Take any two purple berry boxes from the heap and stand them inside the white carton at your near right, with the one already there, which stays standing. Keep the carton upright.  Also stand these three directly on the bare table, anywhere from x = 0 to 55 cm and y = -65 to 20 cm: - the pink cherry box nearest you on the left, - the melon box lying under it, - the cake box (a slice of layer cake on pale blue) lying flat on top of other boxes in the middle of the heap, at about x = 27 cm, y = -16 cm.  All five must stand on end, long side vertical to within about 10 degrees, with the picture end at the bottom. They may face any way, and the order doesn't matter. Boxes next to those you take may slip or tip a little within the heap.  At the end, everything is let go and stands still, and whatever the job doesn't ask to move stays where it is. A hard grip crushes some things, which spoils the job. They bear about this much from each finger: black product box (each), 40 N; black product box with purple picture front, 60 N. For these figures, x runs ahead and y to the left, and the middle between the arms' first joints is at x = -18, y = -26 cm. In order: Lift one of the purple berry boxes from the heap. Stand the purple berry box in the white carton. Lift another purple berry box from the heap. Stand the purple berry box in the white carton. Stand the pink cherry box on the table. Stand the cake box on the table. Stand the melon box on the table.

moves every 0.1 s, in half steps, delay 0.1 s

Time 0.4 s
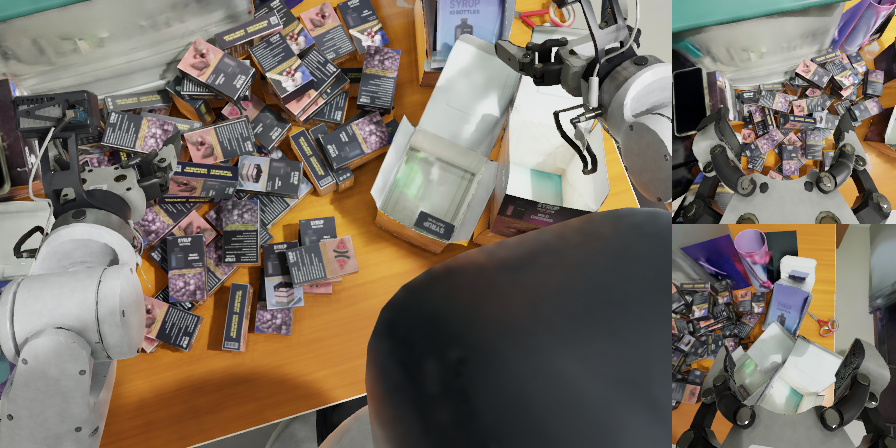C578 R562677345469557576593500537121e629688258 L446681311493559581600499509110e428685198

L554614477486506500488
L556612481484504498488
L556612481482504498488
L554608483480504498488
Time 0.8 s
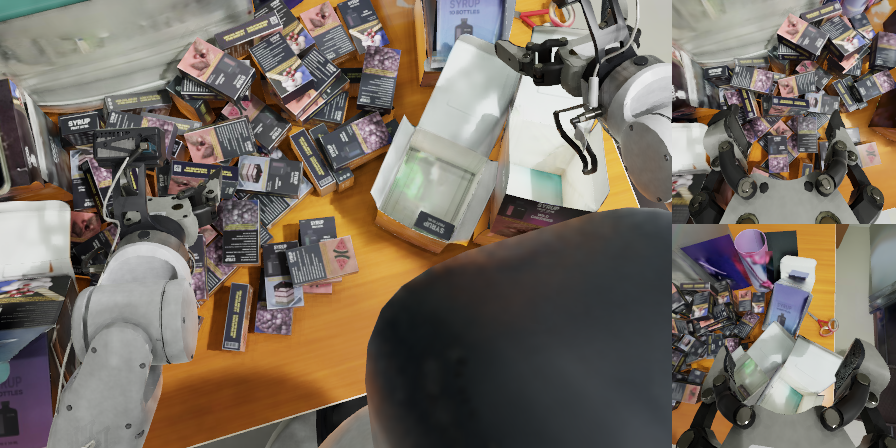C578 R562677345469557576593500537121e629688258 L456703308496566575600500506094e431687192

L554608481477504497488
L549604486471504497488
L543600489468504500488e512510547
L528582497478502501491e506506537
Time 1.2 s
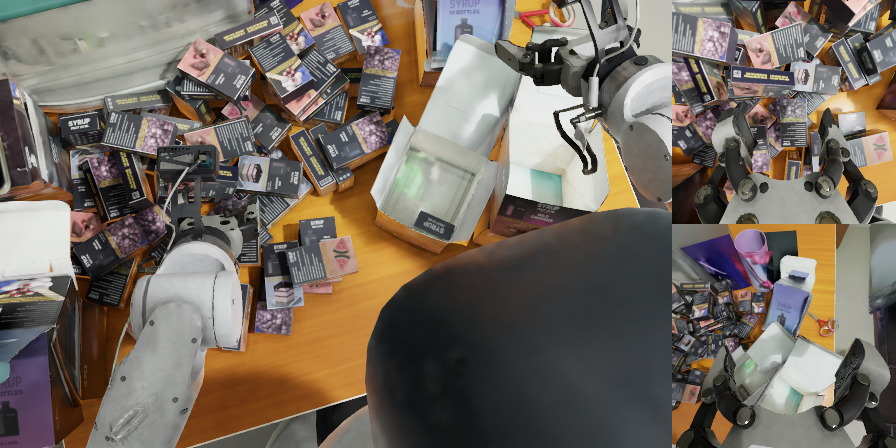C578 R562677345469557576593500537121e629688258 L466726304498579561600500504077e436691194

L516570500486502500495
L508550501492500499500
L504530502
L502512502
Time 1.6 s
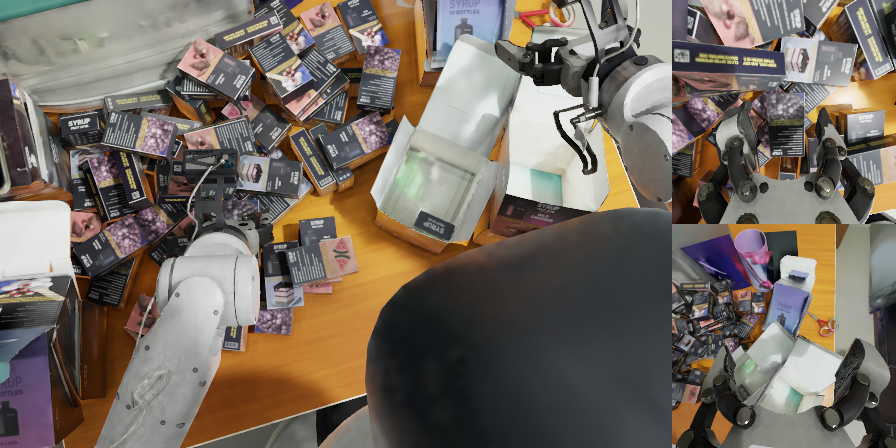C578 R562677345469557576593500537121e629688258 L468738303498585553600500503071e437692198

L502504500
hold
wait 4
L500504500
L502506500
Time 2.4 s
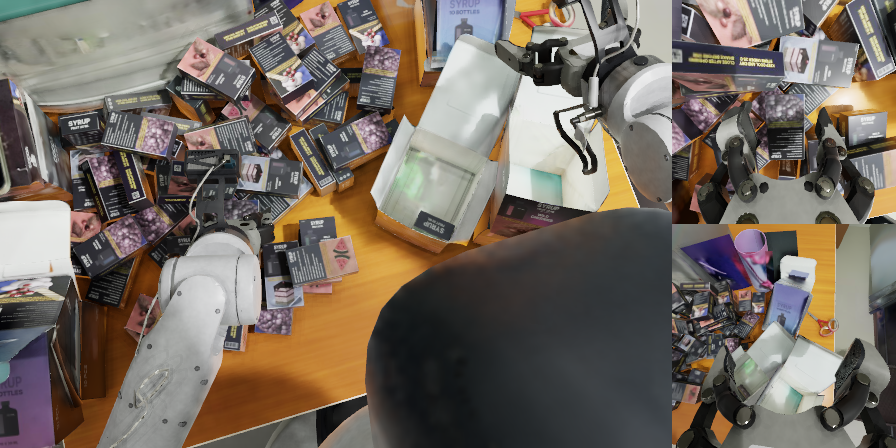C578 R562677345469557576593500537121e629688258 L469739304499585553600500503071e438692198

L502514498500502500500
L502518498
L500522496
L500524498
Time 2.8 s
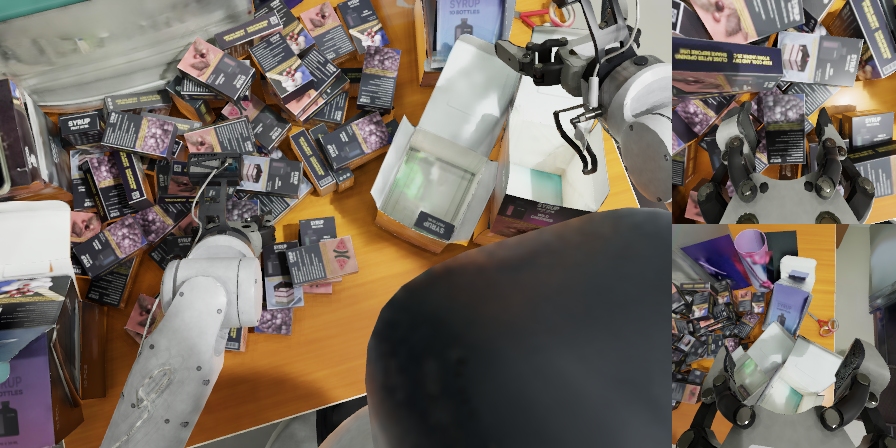C578 R562677345469557576593500537121e629688258 L469742304499585553600500502071e438692198

L500518498
L502512498
L502504500500500500494
L500502500500500500494
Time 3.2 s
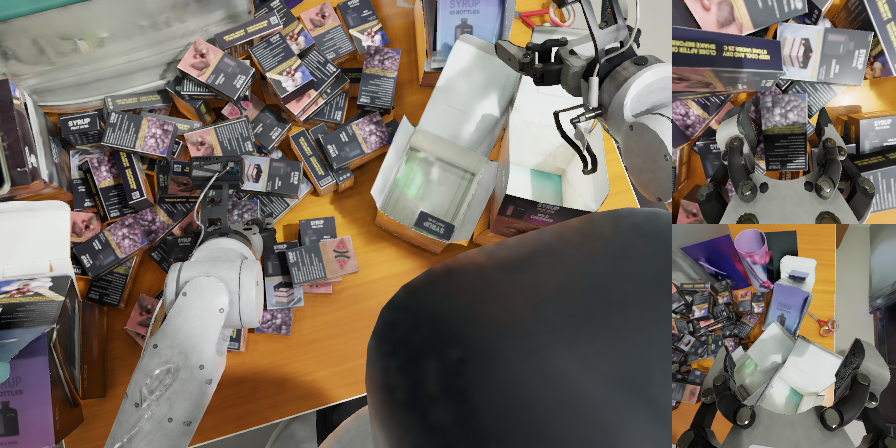C578 R562677345469557576593500537121e629688258 L469745303499585553600500502070e439693197

L500500500500500500488
L500500500500500500488
L500500500500500500488
L500500500500500500488
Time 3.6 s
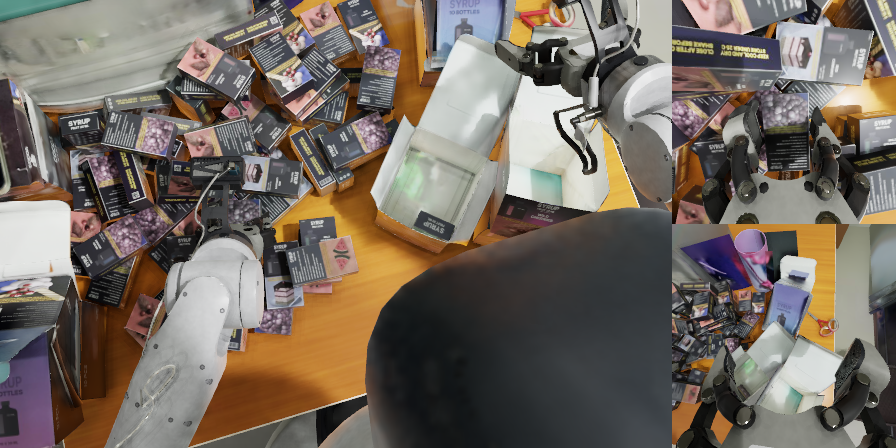C578 R562677345469557576593500537121e629688258 L469745303499585553600500502057e439693197

L500500500500500500488
L500500500500500500494
R495502505508496499494 L498492500500500500494
R489502509516494498494 L496484500500500500494
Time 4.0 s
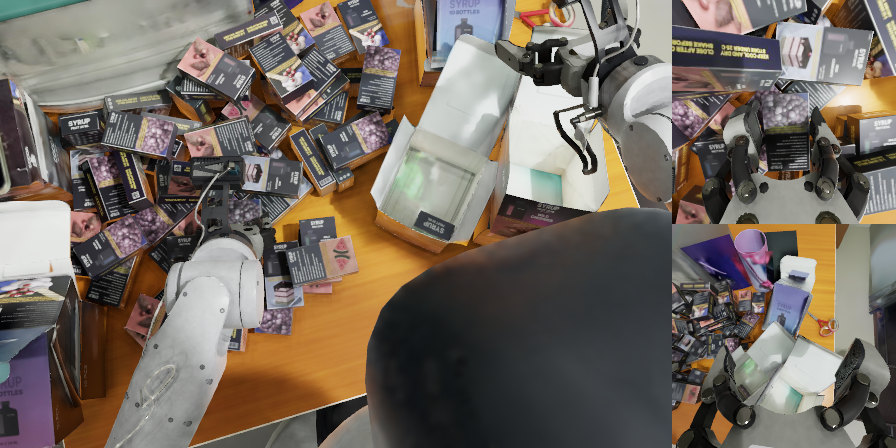C578 R561676346469556577592499538121e630688256 L469745303499585553600500502056e439693197

R478514505530490496488 L496460500505500495504
R464520500542484495488e528506430 L496440502511500493500
R452544467543480491488e534500413 L519422504525496475500
R447552444547480486488 L541408505539492457500
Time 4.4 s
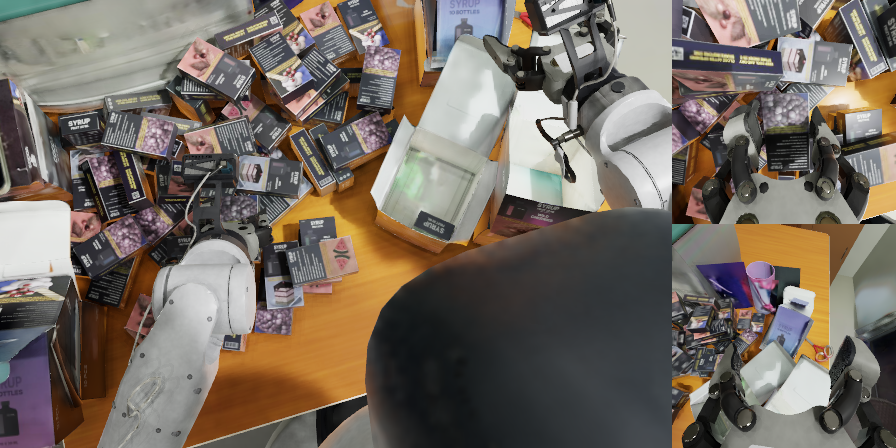C578 R556676347463533587589485543106e633690247 L470736304504581559600493502056e439692194

R442564418541482485488 L558410515542486445500
R443568408536486484488 L574412529537482435500
R442566402530488482488 L582420545524478431500
R444564402526490481488 L583424555512476430500
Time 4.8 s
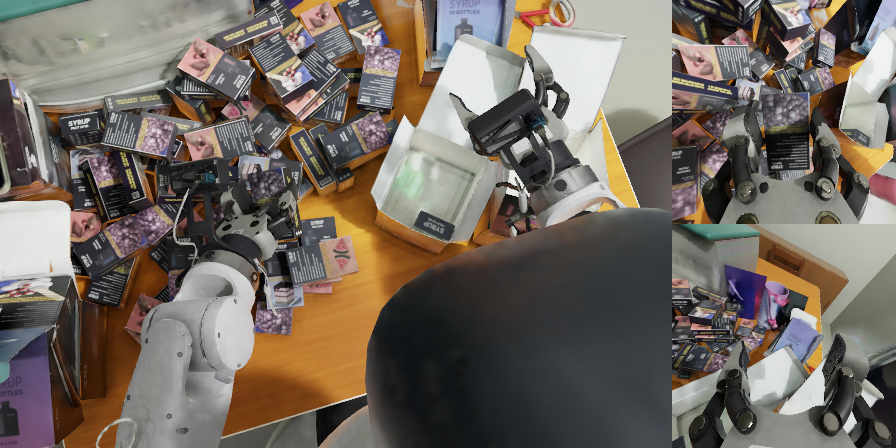C578 R545684333456507589581460543089e637689231 L485717309526554580587452504056e449695184

R444556402524492481490 L581432555500476436500
R442556404522492481494 L577436551493476440500
R439554407524492479500 L559450535491482457500
R437554411525494475500 L539466520493488473500
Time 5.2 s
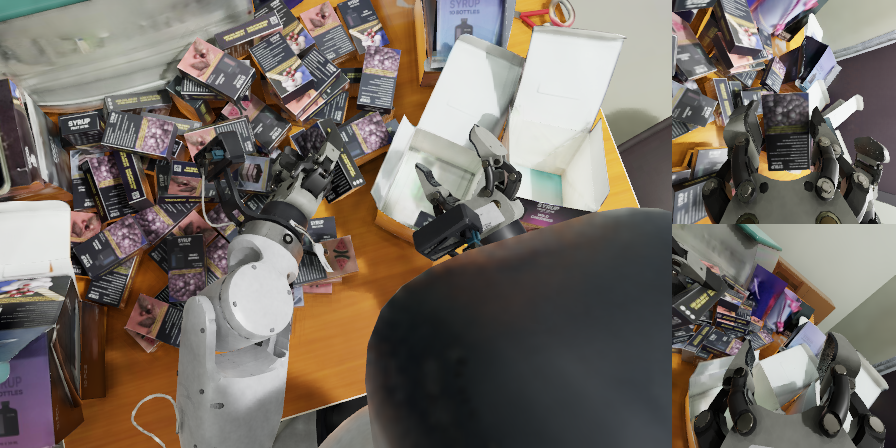C578 R534694313451494587571439536078e635690223 L500705319532542585556419519056e470701190

R432546434523492469500 L517482510496494486500
R430540454522492465500 L506492503
R450520482519496474500
R466512498512498482500
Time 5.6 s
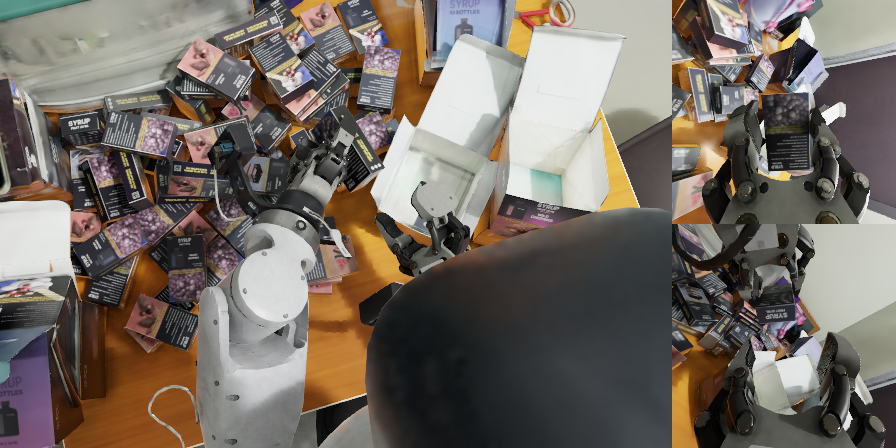C578 R520702301445491583552419526077e628694219 L504702321533542585548415523056e476701193

R485502506507498491500
R494500503
hold
hold
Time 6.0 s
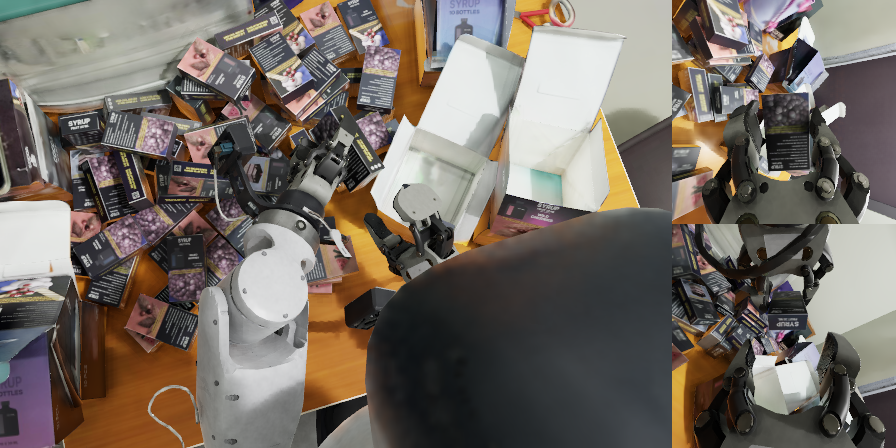C578 R517703301443491582547415523077e625696220 L504702321533542585547415523056e476701193

hold
R495500507
R490498513
R483498526
R476496537
R476494537
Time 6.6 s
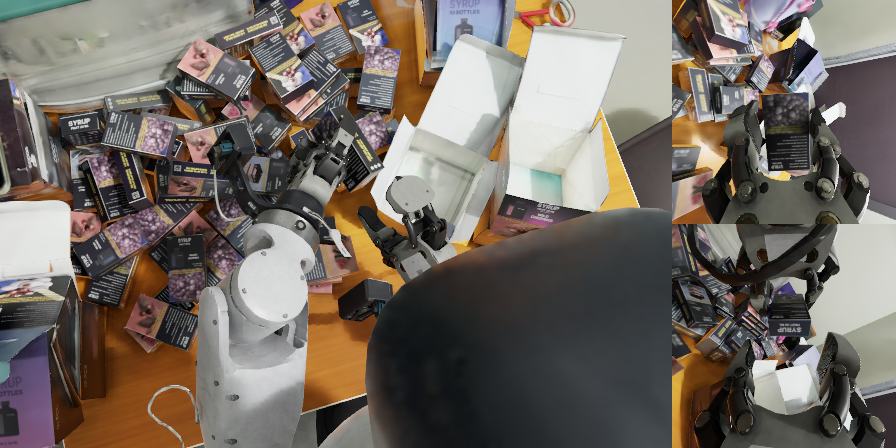C578 R515703305443491582547415524077e623698222 L504702321533542585547415523056e476701193

R480492533
R486496522
R492496515
R495498509500500500494
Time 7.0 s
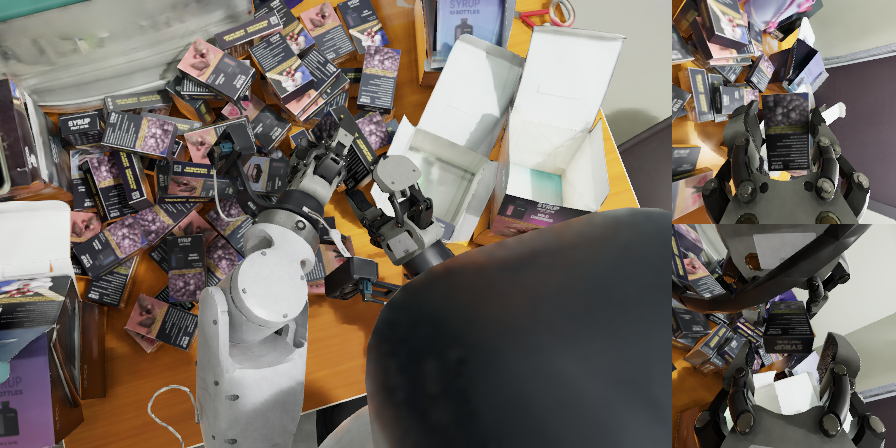C578 R511702310443491582547415523077e619700225 L504701321533542585547415523056e476701193

R497498504500500500494
R498500502498500500488
R500502502498502502488
R500500502500502502488
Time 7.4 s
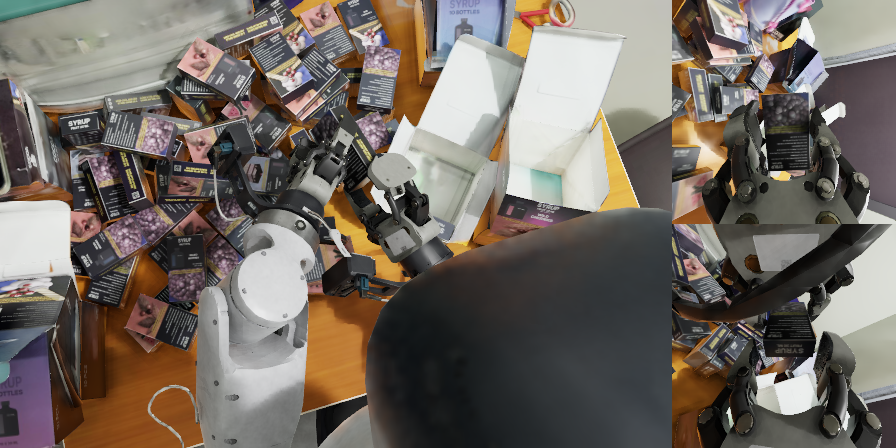C578 R511702311443491582547415524066e618700226 L504701321533542585547415523056e476701193

R500500500500500500488
R500500500500500500488
R500500500500500500488
R500500500500500500494
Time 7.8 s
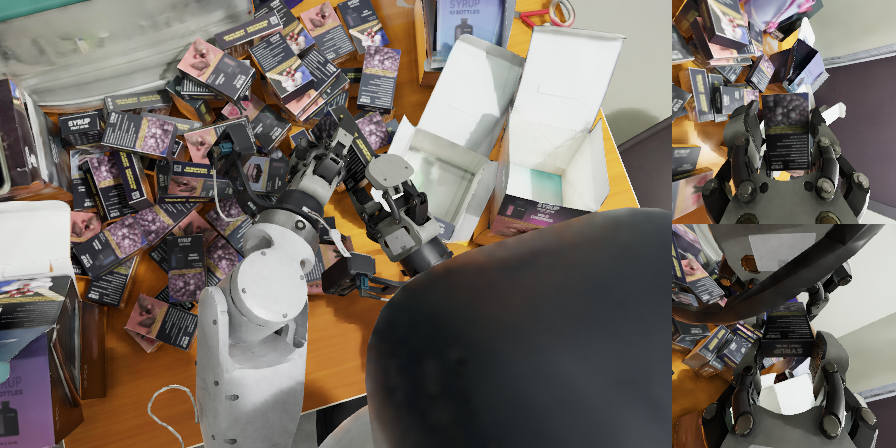C578 R511702311443491582548415524056e618700226 L504702321533542585547415523056e476701193

R500500500500500500494 L500500500500500500518
R500500500500500500494 L500500500500500500518
R500500500500500500504 L500500500500500500513
hold
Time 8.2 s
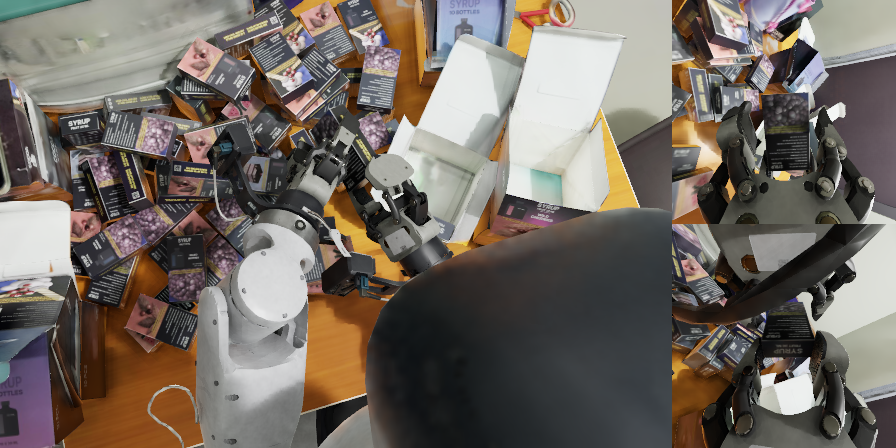C578 R511702311443491582548415524056e618700226 L504701321533542585547415523072e476701193

hold
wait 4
R503502496 L494494497
R507502491500498500500 L487488491
R510500483492484499500 L465482478497500508500
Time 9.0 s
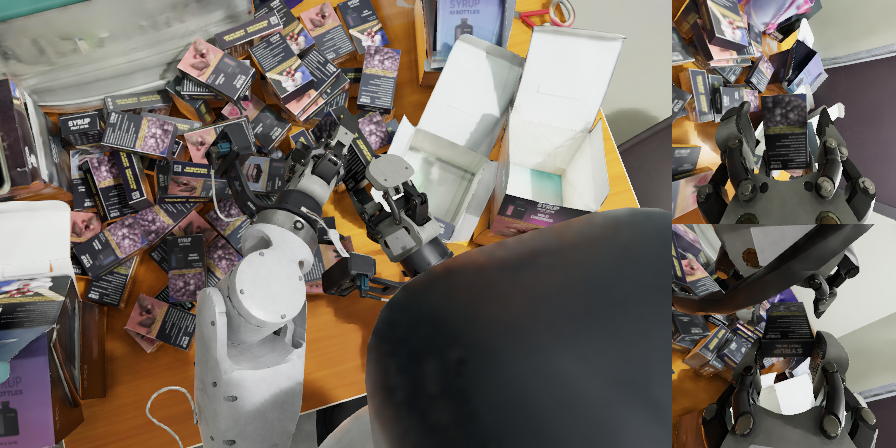C578 R511702310443491582548415524056e619700226 L503700321533541585547415523073e474701192

R512498478486470498500 L446478466494498515500
R512490486479454492500 L423486459489496529500
R509490495470444487500 L410498452487496540500
R513478507470444481500 L405518449483502546500e422486487
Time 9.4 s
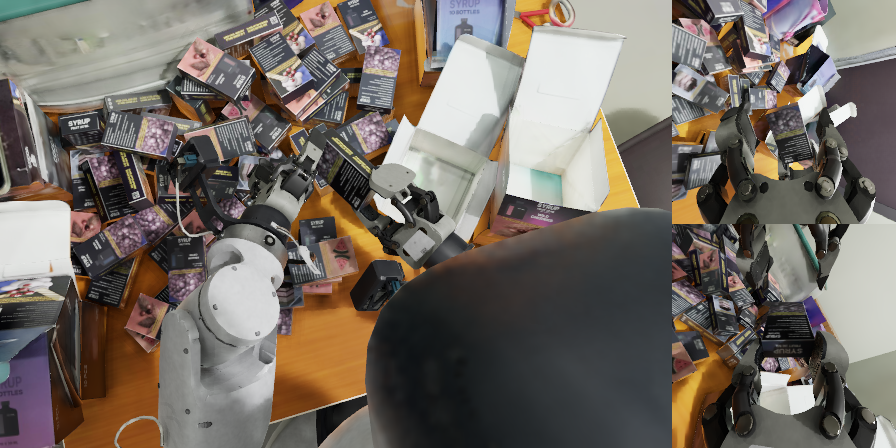C578 R511703306423506563535421550056e631693233 L490698313524552582559425530073e464700191

R511480511467444476500 L407538447479506547500e429480482
R512476517467450474500 L415552448477508543500
R511476525468456470500 L421562449475512541500
R510480529468464468500 L425572448472516538500e441470477
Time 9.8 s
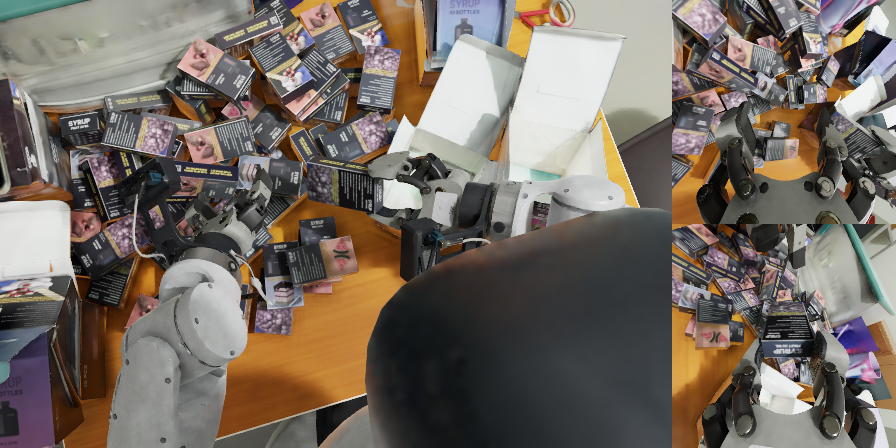C578 R512702304408535520494439579056e638683251 L472706302508569572581453535073e448696187

R506478532468470468500 L425578448470520536500e449470478
R501480526470478467500e459456610 L429582446464526533500
R499482526472486467500e465434609 L429582446460532533500
R509490525473492461500 L441572459463532527500
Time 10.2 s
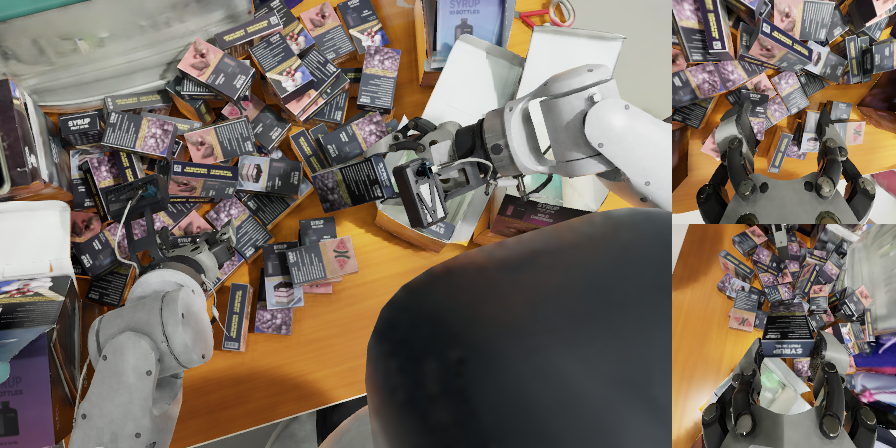C578 R514700306419558488465468588056e630677271 L458722291500584553595483526073e435689185

R509490527475498457500 L454566465464530520500e432452534
R509492527476508450500 L472560481477518513500e449462526
R511492529477518446500 L481558492489508507500
R517494528483532442500 L497546494494504501500
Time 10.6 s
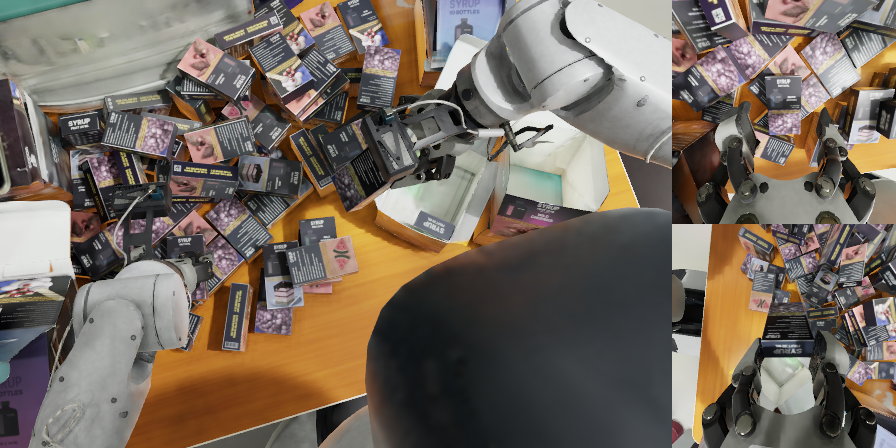C578 R517701310442578475462502593056e622663287 L450735286497593536599499510073e424681189

R523498525487542439500e451422548 L500530496
R528502519496550446500e468426536 L502516496e485486506
R539508526508558447500 L501508494e479480507
R544514517515558456500 L496502498
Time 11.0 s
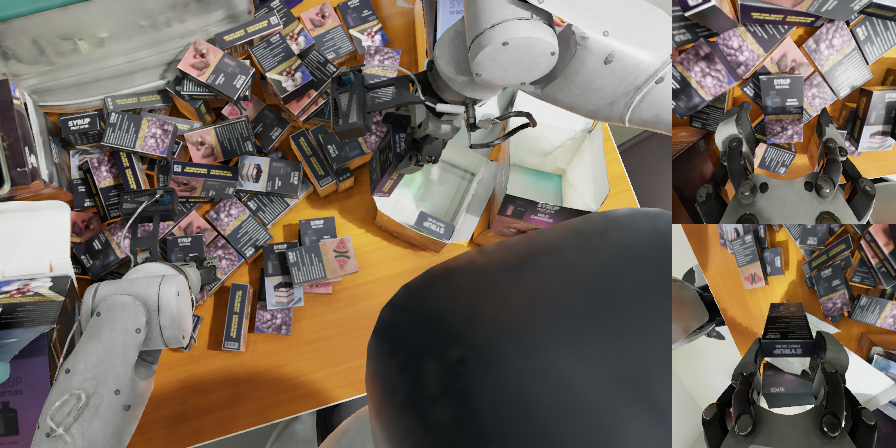C578 R524702315472594483503518598056e614650296 L450740285498594535600499509073e423681190

R543516509520554463500
R537514504517538476500e501452508
R527508505514524484500 Le487486508
R515502504507512493500 Le487486508
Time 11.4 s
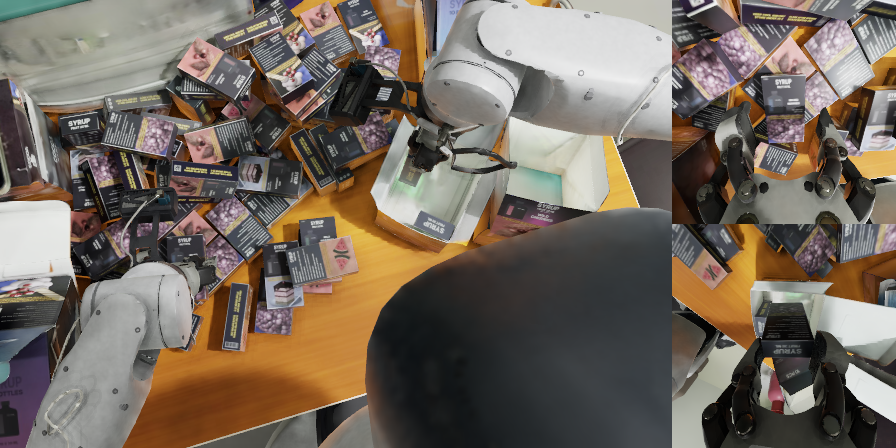C578 R532705317491600501539503592056e613643298 L450740285498594535600499509073e422679190

R504500502
hold
hold
R502504502 L500502498
R502506502 L500504498
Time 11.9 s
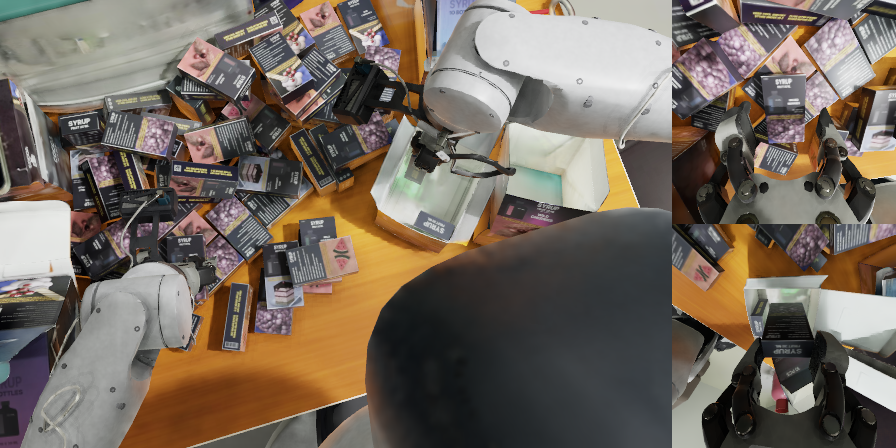C578 R533705317493600503542500591056e613641298 L450740285497594535600500509073e420678191

R504518500 L502512498
R504530500e500478502 L503520496
R504544498e496476502 L503524496e496496502
R506544503 L502524498e495496505
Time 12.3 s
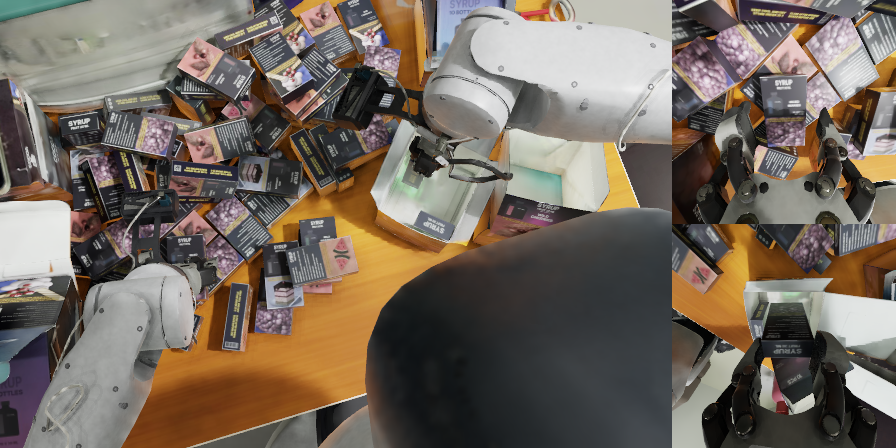C578 R533710317492600503542501591056e613641298 L450743285497594535600499509073e421678191

R502554500 L498516498
R500564498 L500510500
R502566496e486508504 L502506500500502500494
R502564496e486506504 L502504500500502500494
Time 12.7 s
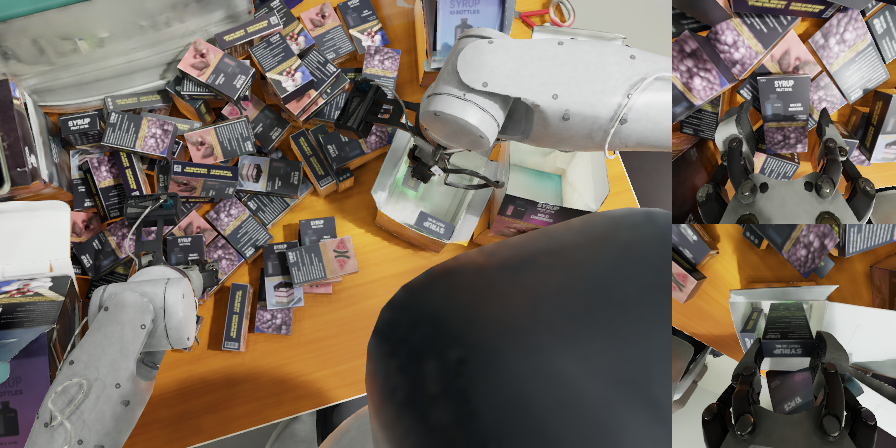C578 R533721318492600503542500591056e612642298 L450746285497594535600500509072e420678191

R504552500 L502502500500500500488
R502544498 L502502498500500500488
R500536496 L502500500500500500488
R500530496 L502500498500500500488
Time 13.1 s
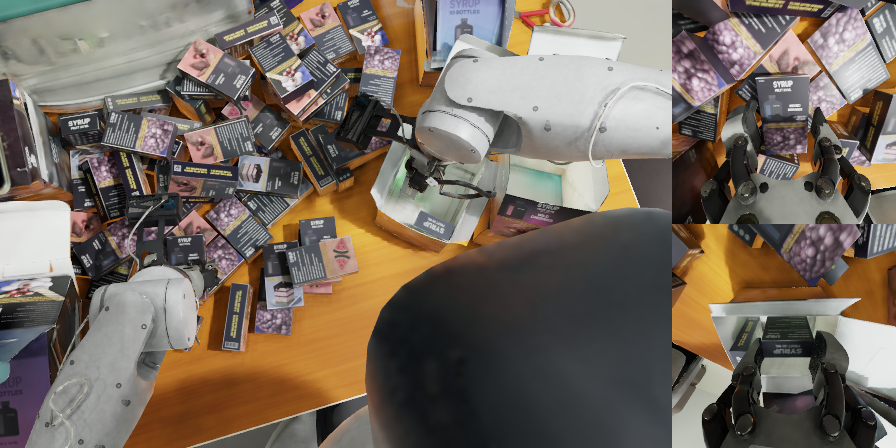C578 R533731318493600503542500591056e611644298 L450746285497594535600500509058e420678191

R500520498 L502500498498500500488
R500512498 L500500498498500500494
R498506500500498498514 L500500500500500500494
R500504498500498498511 L500502500500500500494
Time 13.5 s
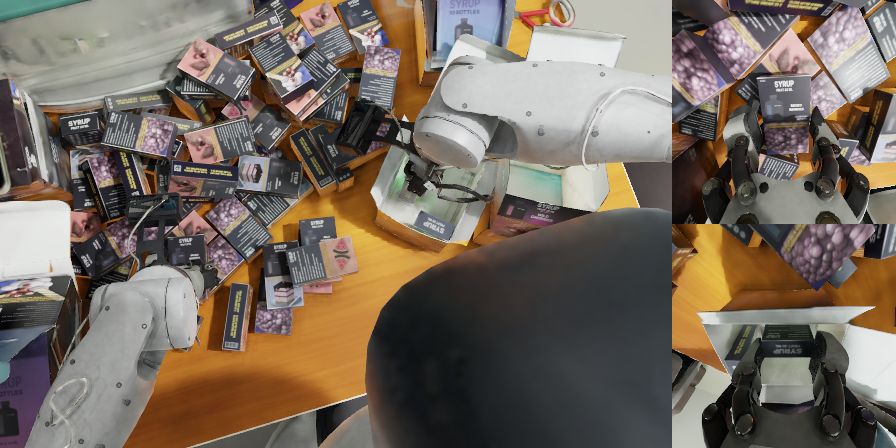C578 R533734318493600503542500591058e610645298 L450746285497594534600500509056e420678191

R500502498500498500507 L502502500500500500504
Re498490502 Le494494503
Re496490502 Le494492503
hold
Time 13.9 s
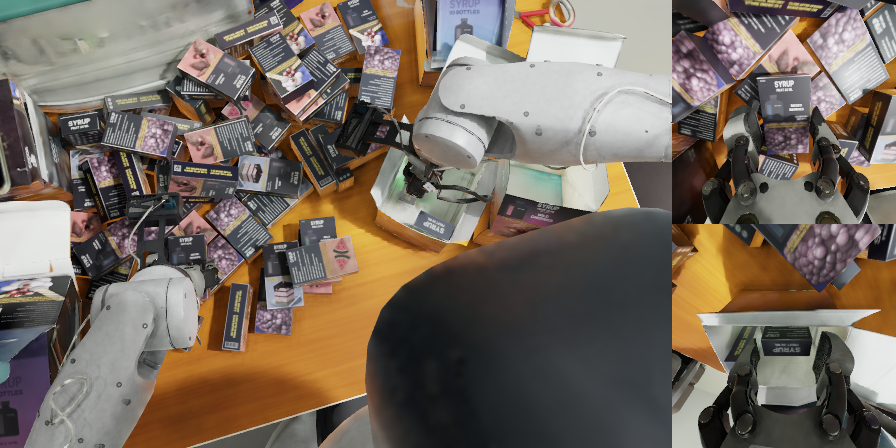C578 R533735317493600503541500591066e609645299 L450746285497594534600500509056e420677192

hold
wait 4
R500488500 L500492500
R500476500 L502484502
R500450502500496504500 L511464507504504500500
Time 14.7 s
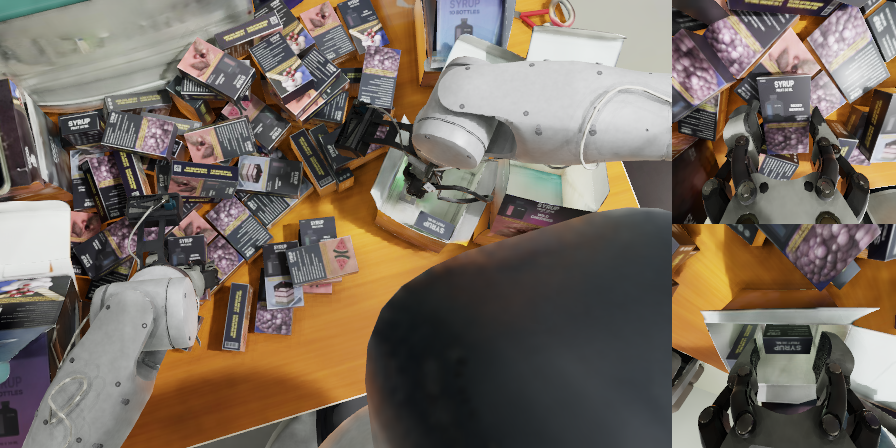C578 R533733317493600503541500591066e610643299 L450746285497594534600500509056e419676192

R500428502503492508500 L518448512508506499500
R494410499507474523510 L540438517522518495500
R489404491508458535510 L561432521534530494500
R490400483513448541507 L581436517539538493500
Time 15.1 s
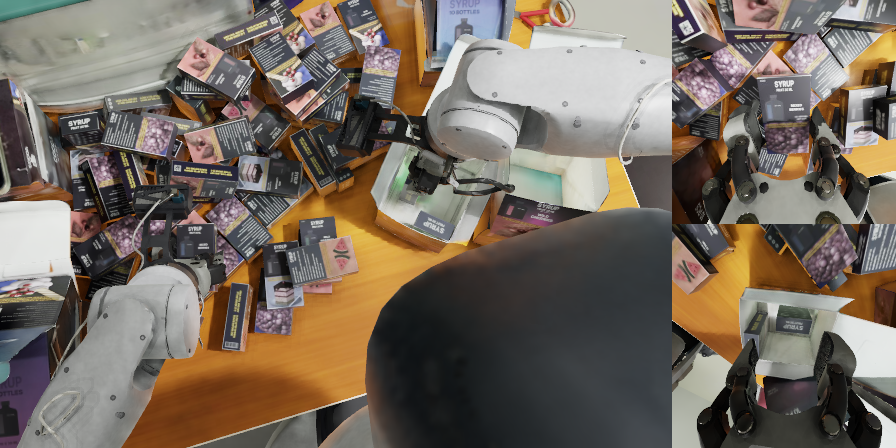C578 R531718315481598502525503597072e617638296 L456735288503590544600497499056e418674190

R485396476517442542500 L591438519543542493500
R482398468517440540500 L591444519541544493500
R478400464517440538500 L589446522539544493500
R476418467514444535500 L591448523537544494500
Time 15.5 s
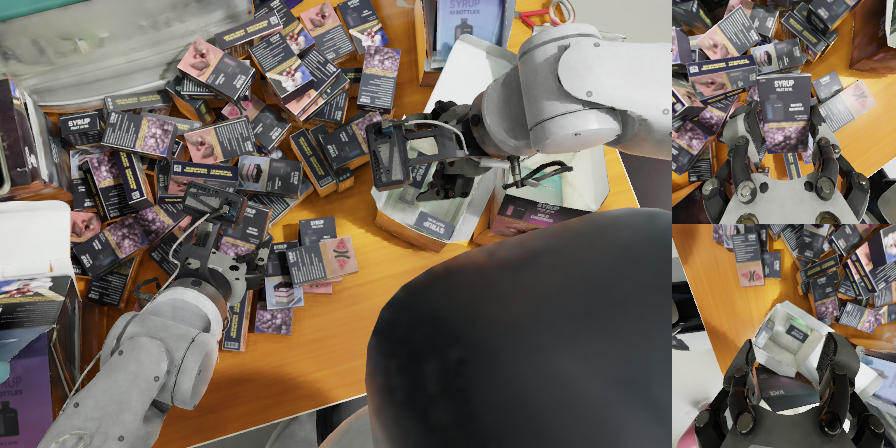C578 R526698308452588496480494598077e631635289 L475722293525571566594498466056e417672185

R474432469512446533500e517516488 L593446523539544493500
R480458480507462523500e505520495 L594440525541548491500
R485480492504478516500 L595440523539550491500
R494494499503490506500 L585440518537548494500
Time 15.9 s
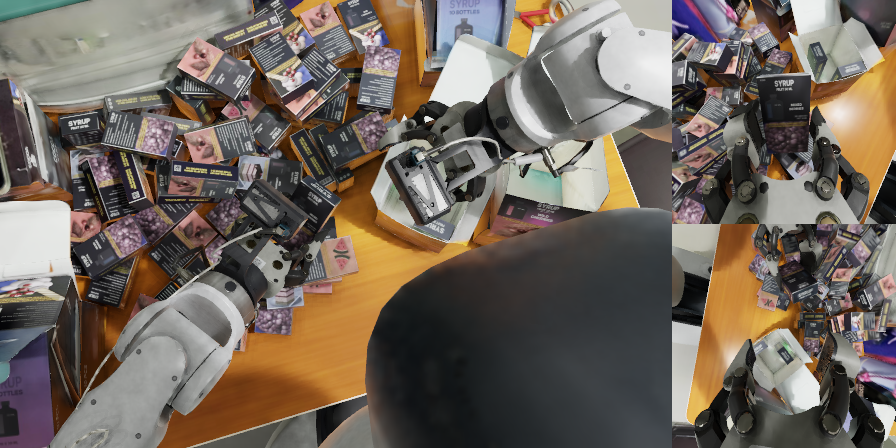C578 R520685301438577483451479584077e634636287 L496710297554548569576507435056e417674188

L578440511537550494500
L551456506526536495500
L529470505516522496500
L514484502508512499500
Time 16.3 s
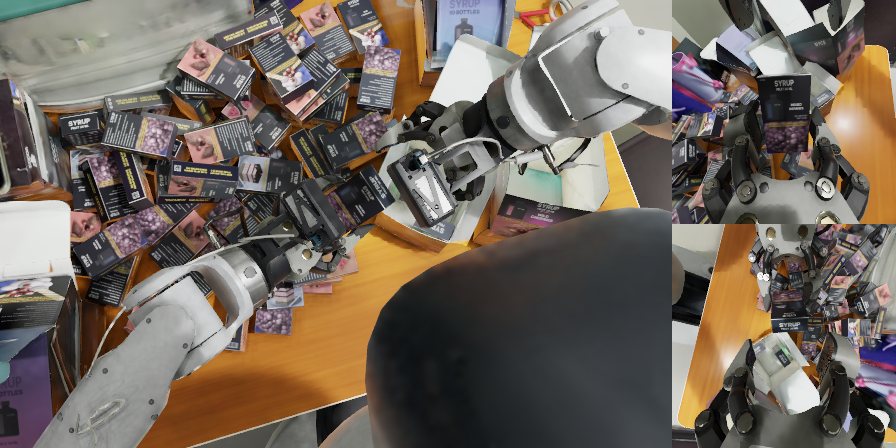C578 R520685301438576482449478583077e634637287 L510700299576532557554520418056e419676195

L502494504
hold
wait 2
R496506498
R491512495
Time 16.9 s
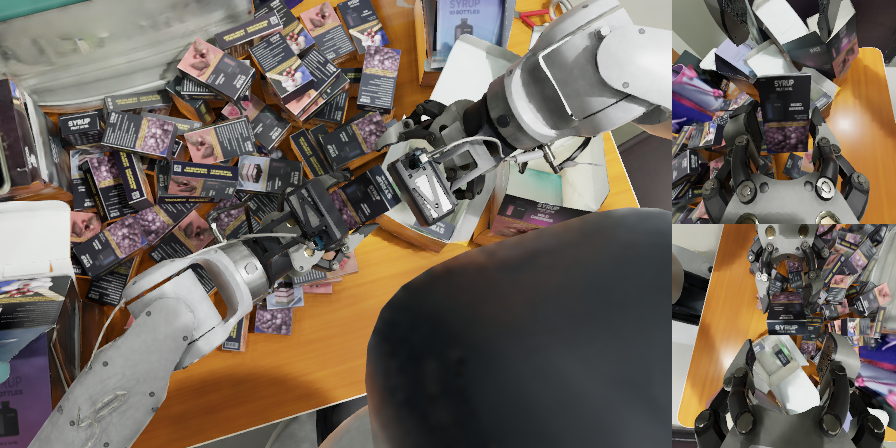C578 R520685301438576482449478583077e634637287 L511699299578530555551522417056e419677197

R481524492
R475532489
R476534487
R479530490
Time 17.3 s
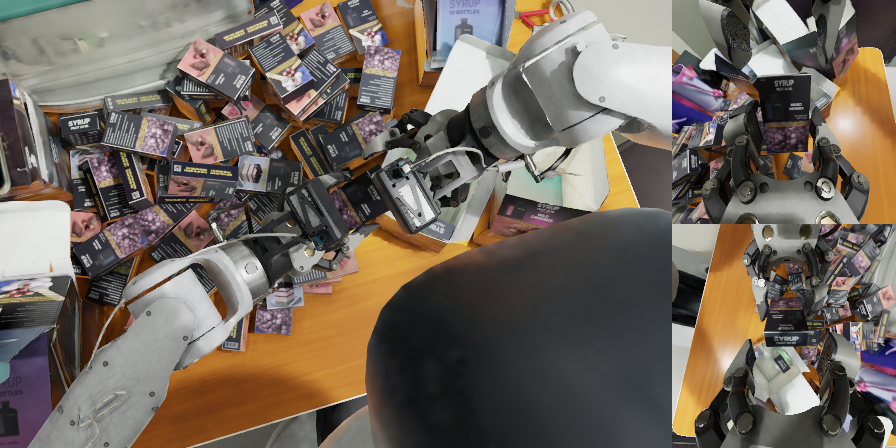C578 R516689300438576482449478583077e632639289 L511699299578530555551522417056e419677197

R485520494
R489512495
R494506499500500500494
R498504498500500500494
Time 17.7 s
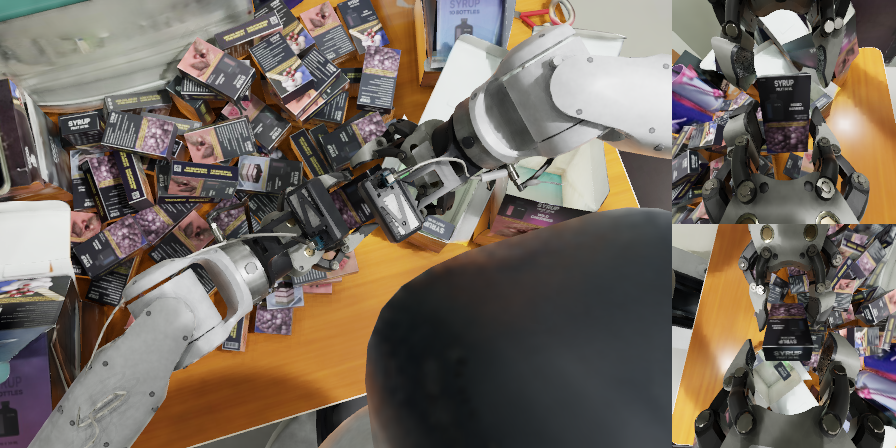C578 R513693299438576482449478583076e629640290 L511699299578530555551522417056e419677197

R500502500500500500488
R500502500500500500488
R500502500500500500488
R500502500500500500488
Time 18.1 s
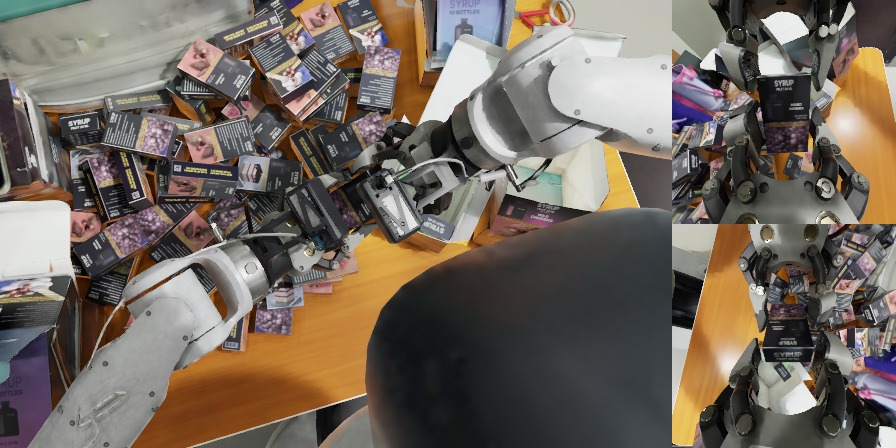C578 R513693299438576482449478583061e629640290 L511699299578530555551522417056e419677197

R500502500500500500488
R500502500500500500488
R500502500500500500494
R500500500500500500494 L500500500500500498518
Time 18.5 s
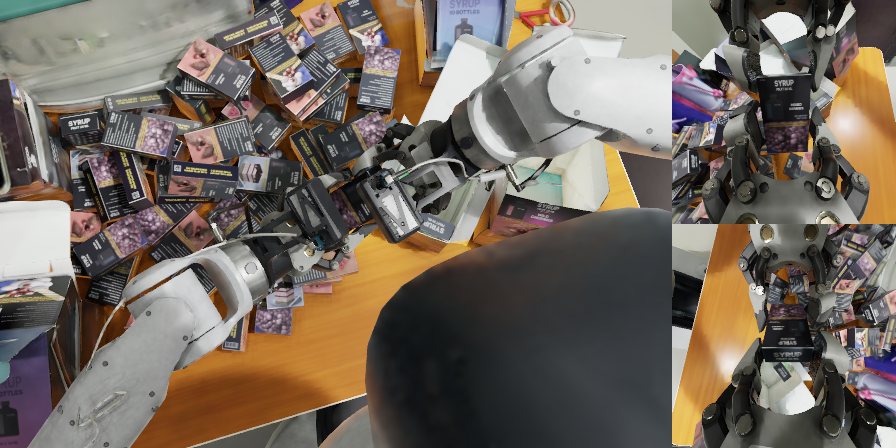C578 R513693299438576482449478583056e629641290 L511699299578530555551522417056e419677197

R500500500500500500494 L500500500500500498518
R500500500500500500504 L500500500500498500513
hold
hold
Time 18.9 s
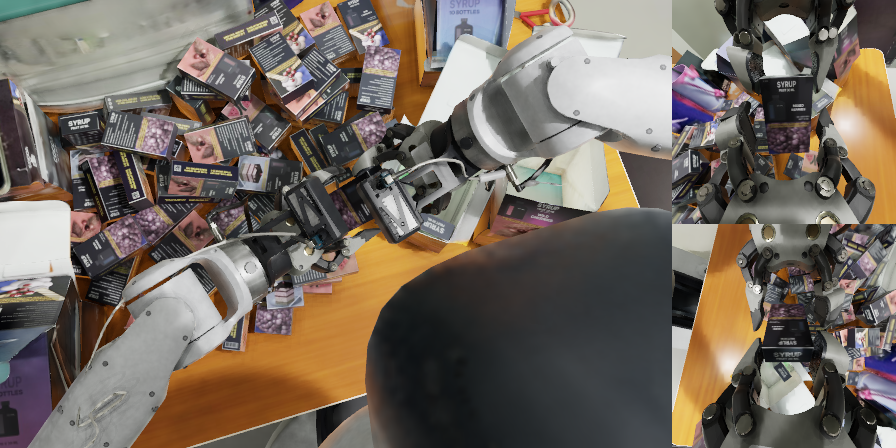C578 R513693299438576482449478583056e629641290 L511698299577530556552522417073e419677197

hold
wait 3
R504496502 L493496495
R506492501 L487490490
R519492508497516490500 L480480480501506508500
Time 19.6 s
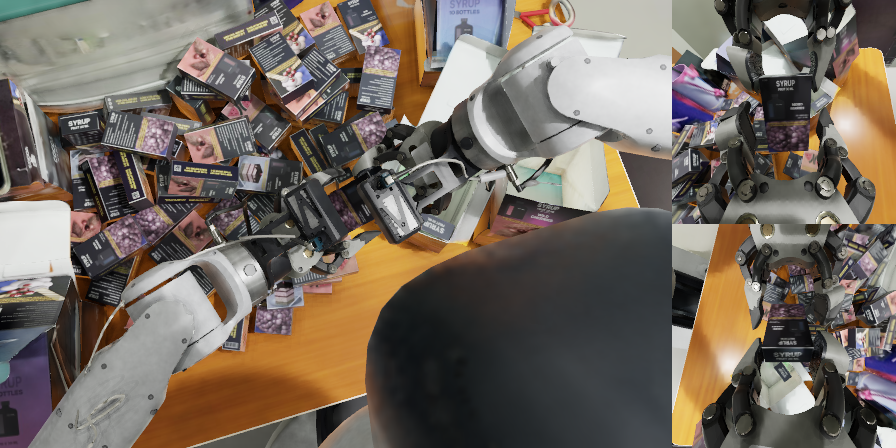C578 R513693299438576481448478583056e629640290 L510698298577530556552522417073e418675196

R530494513496530482500 L474472471500512518500
R545504519495542472500 L473478473497522539500
R555516524492554465500 L477486477494532553500
R564526529492558463500 L468494482491536559500
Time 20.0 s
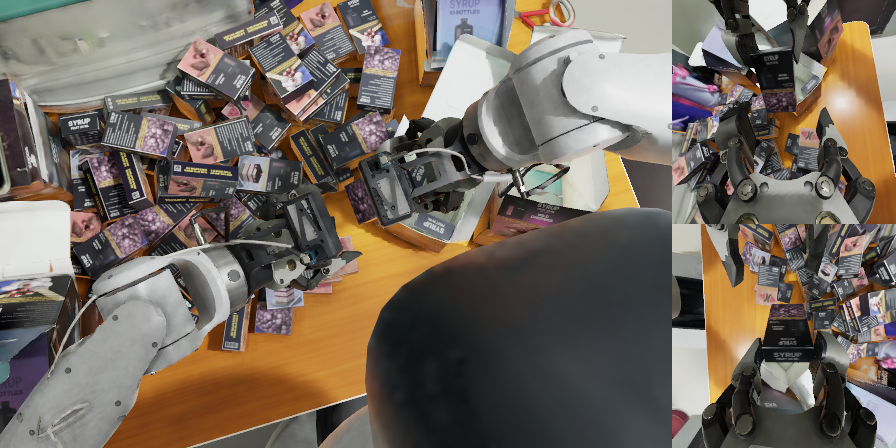C578 R521694302448585493470490595056e630637290 L505696292576548544535527410073e413668199

R570532530491556461500 L459508481487536562500
R568534530489554461500 L450520482481534563500
R562532533490554463500 L443530479478532565500
R549526526490550463500 L431542476478530565500
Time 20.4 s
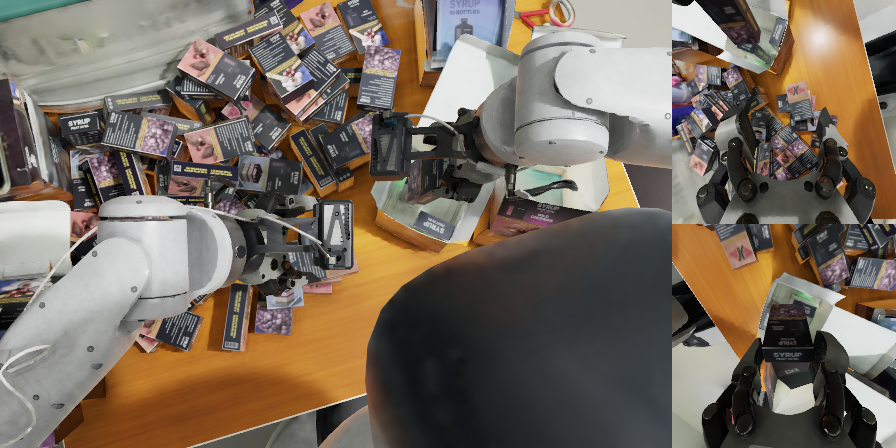C578 R536701309474597503512500599056e628634291 L495700285552584517498521402073e411660216

R539520520490546465500 L422550471478526565500e503428578
R518510512493530477500 L418558468483520560500e500436552
R507504507496518484500e467466514 L411560466489516556500
R502500504497508492500e481460506 L415562462494512547500
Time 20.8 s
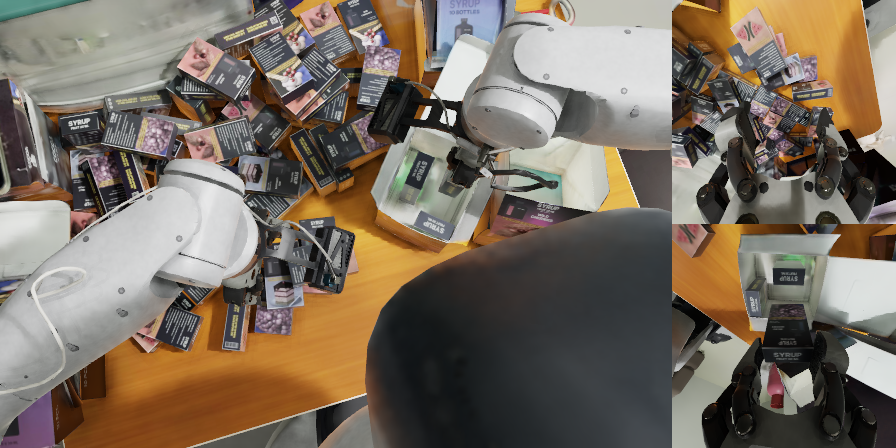C578 R543705312496600501540501592056e621632295 L478712278511599498476500403073e411649230

R501496506 L411560464499508542500
R500496504 L410558456504506536500
L410556454510506533500
Re496466498 L421556449513506527500
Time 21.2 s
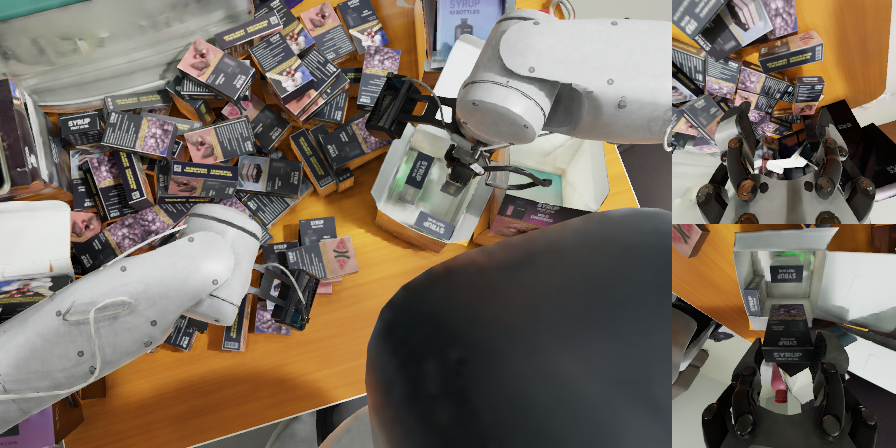C578 R543705313499600500541500591056e619627296 L460724272480598501471495404073e409644229

Re494460497 L434556449515506520500
R505496505 L459558461507504511500e490500471
R500496502 L481558472500502504500e500496500
L489540491
